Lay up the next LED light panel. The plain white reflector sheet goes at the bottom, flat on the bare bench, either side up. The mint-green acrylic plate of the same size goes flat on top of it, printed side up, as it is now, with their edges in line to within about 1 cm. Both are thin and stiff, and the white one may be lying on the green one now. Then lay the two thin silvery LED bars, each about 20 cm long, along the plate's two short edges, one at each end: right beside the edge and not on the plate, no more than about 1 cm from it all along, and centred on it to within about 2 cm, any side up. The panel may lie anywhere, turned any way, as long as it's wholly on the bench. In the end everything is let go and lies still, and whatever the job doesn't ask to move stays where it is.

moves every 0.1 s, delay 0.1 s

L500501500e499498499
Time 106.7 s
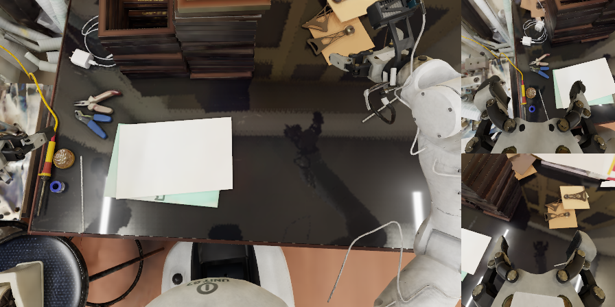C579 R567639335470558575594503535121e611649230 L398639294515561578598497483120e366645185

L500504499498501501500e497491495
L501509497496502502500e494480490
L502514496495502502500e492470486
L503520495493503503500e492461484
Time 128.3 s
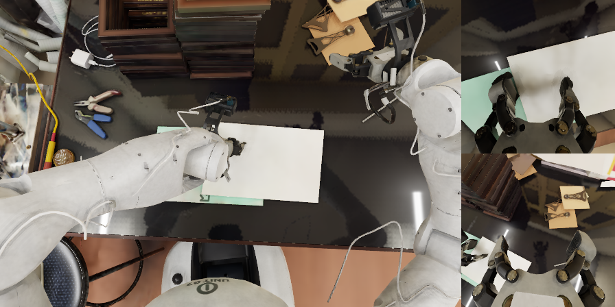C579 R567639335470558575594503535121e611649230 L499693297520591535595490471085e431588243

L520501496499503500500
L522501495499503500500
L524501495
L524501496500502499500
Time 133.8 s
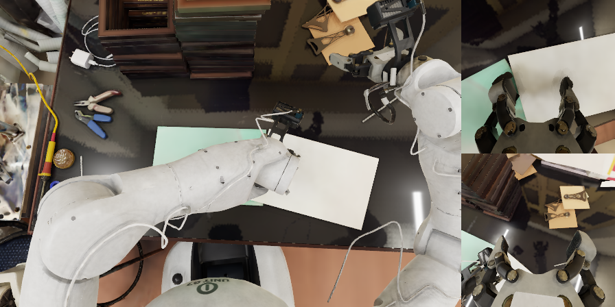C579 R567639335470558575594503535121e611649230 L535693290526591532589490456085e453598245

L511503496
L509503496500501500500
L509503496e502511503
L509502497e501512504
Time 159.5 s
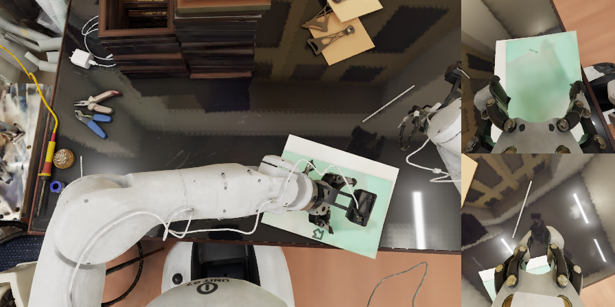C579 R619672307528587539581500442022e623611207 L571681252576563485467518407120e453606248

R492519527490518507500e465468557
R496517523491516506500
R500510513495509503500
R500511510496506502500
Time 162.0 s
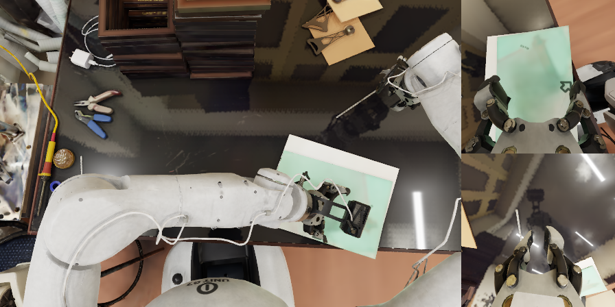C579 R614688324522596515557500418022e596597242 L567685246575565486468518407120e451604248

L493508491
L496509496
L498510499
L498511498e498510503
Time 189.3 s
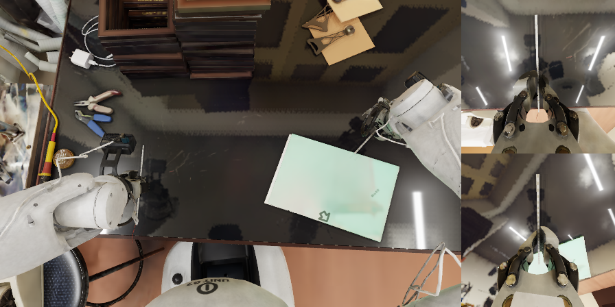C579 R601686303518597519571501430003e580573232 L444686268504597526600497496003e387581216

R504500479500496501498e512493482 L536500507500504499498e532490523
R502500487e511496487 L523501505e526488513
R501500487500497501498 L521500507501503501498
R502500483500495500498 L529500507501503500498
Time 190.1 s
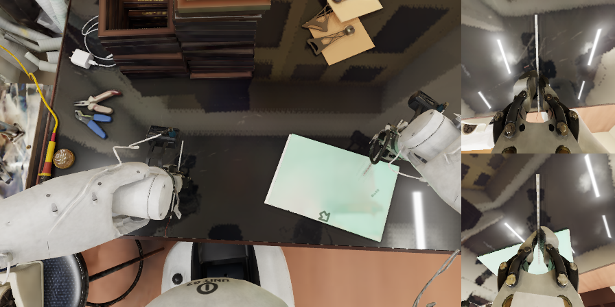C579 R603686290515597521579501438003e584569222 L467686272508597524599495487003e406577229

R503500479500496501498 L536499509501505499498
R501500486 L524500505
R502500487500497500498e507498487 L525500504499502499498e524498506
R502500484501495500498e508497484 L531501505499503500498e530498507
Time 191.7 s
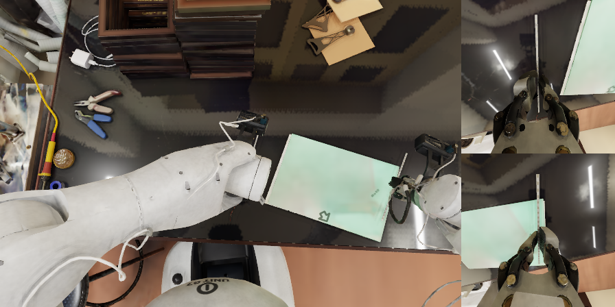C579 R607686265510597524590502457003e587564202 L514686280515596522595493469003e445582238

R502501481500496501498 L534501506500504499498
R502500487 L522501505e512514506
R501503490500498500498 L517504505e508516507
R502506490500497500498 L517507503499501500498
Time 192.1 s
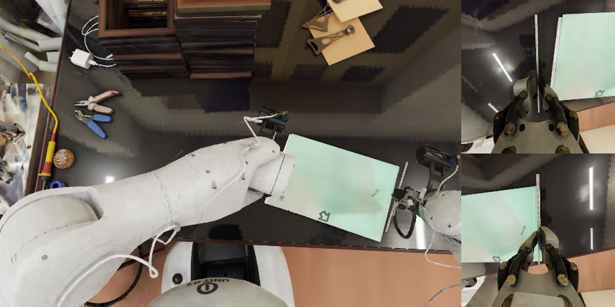C579 R608687258508597525592502461003e587563197 L525687282516596522593492465003e452586239

R501507489500497501498 L517507502
R500506491 L513506503
R500505494 L508505503e502512505
R500505497 L505505503e499512506
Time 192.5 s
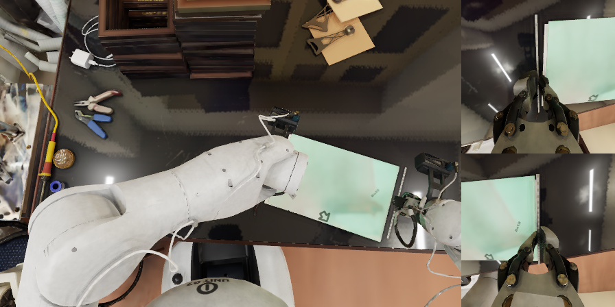C579 R609689255507597525593503464003e588563196 L531689282516596522593492464003e457591241

R500506498 L506505501
R499506498500499500498 L505505501
R499506498 L505505501
R499506498 L504505502
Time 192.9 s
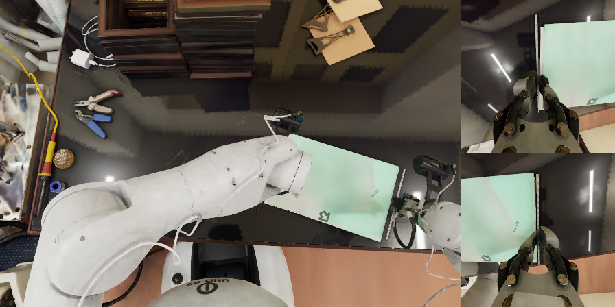C579 R609691254507596526594503465003e589564197 L533691282517596521593492464003e457594242

R500506498 L503504502e499509504
R500504499 L501503502e497507504
hold
hold
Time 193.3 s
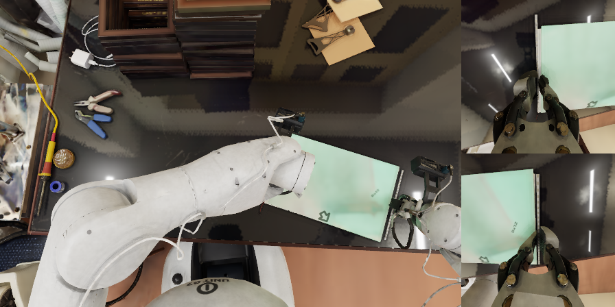C579 R608692254506596526594503465003e590565198 L534692283517596521593492464003e458597243

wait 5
R500501500 L499501500
R500501500500500500514 L499501500500500499514
R499500500500500500507 L499500500500500499507
hold
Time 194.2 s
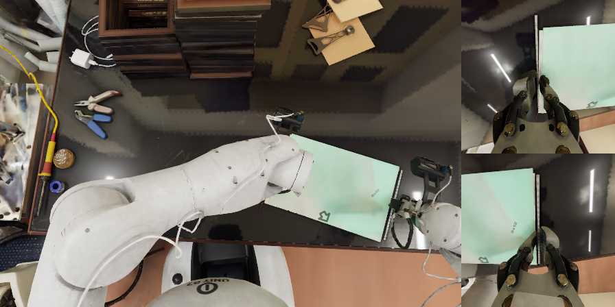C579 R609693254506597525594503465008e590565198 L534692283517596522593492465007e458597243

hold
hold
hold
hold
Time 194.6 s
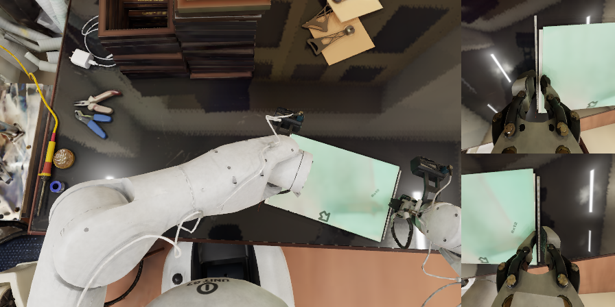C579 R608693254506597525594503465009e590565198 L534693283517596521593491464009e457597243

R500493500500500500513 L500493500500500500513
R501486500500500500513 L500487500500500500513
R509474498501499500536 L491475504501500500537
R516465495501499500530 L483467507501500501530
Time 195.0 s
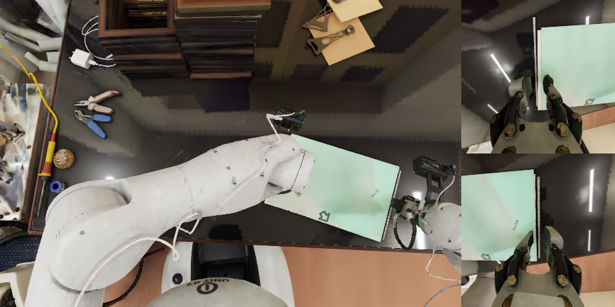C579 R608689253506597525594503466026e587563195 L534689283517596521593491464025e456595243

R526466494502499498518 L475471511502499501519
R528471494504498497500e493498473 L471480512503498501500e475484498
R529474492504498497500e496500473 L467485512503497501500
R526476493503498497500 L467485512503497501500
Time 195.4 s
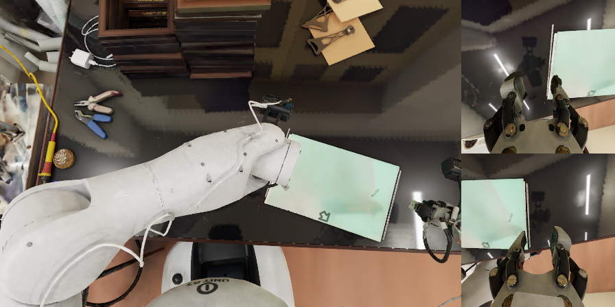C579 R617677250507596528595502469049e582561186 L524679287516596524594493466049e448587241

R525477493503498497500 L467486512503498502500
R524478492503498498500 L467486513503498502500
R519483494502499498500 L467486512502498502500
R514488496502499499500 L466486512502497502500
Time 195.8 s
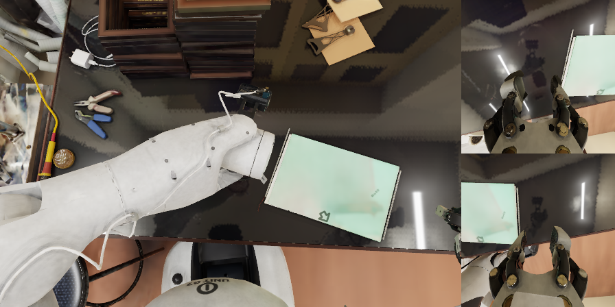C579 R626668248509595531596500473049e581561179 L511674291514595528595496468049e439582240

R510491497e502503490 L467487512503497502500e484484489
R507495497 L479492507e492488491
R503498499 L482493507
L481493507501499501500
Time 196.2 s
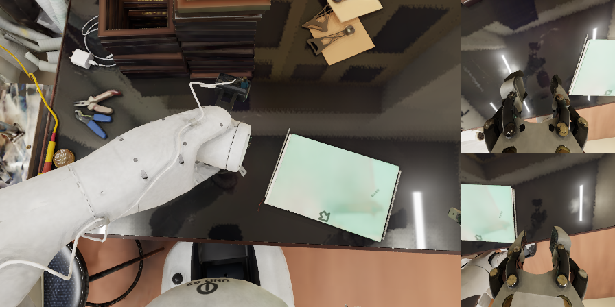C579 R629665247509594533596500473049e581562176 L501669295511595530596498471049e433578236

L480492508502498501500
L484493505
L487495504501499501500
L490497503
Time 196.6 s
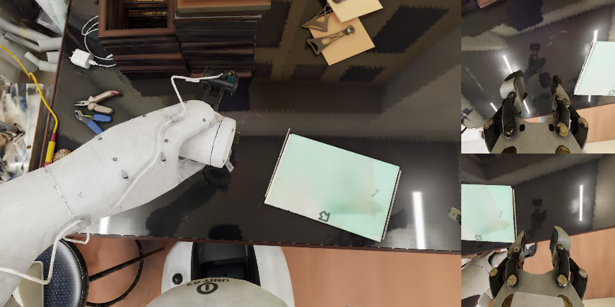C579 R630665246509594533596500473049e581562176 L494667297510594532596499472049e429576235

L492497503
L492497503
L493497503501499500500
L493497503
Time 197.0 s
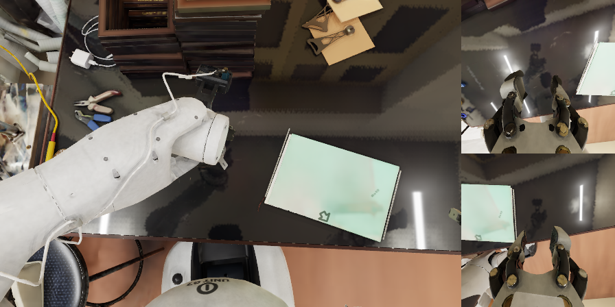C579 R630665246509594533596500473049e581562176 L492666298510594532596499473049e428575234

L492497503
L493498503
L496499501
L498500500
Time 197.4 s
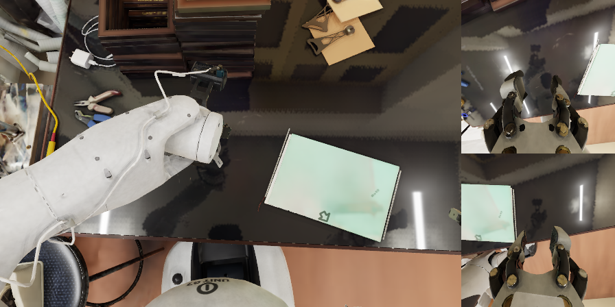C579 R630665246509594533596500473049e581562176 L490665299510594533596499473049e426575233

hold
hold
hold
hold
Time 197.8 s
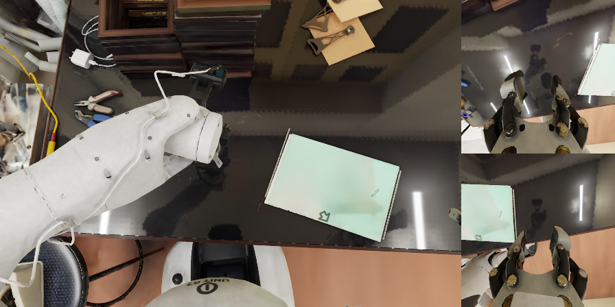C579 R630665246509594533596500473049e581562176 L489665299510594533596499473049e426575233

hold
hold
hold
hold
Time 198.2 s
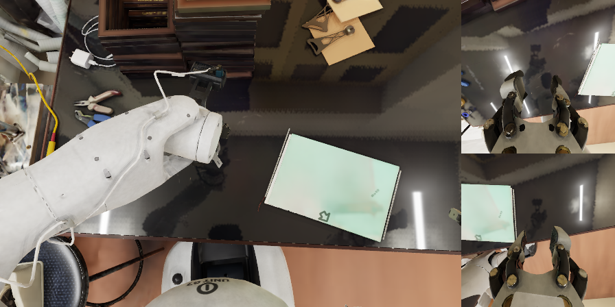C579 R630665246509594533596500473049e581562176 L489665299510594533596499473049e426575233

hold
hold
hold
hold
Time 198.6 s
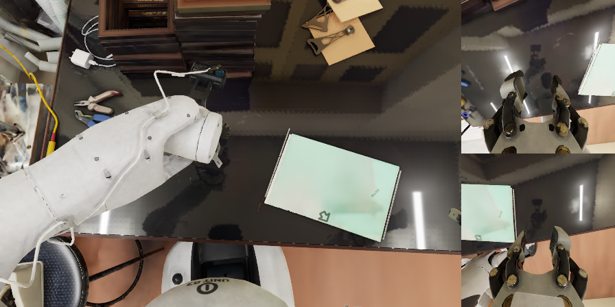C579 R630665246509594533596500473049e581562176 L489665299510594533596500473049e426575233

done
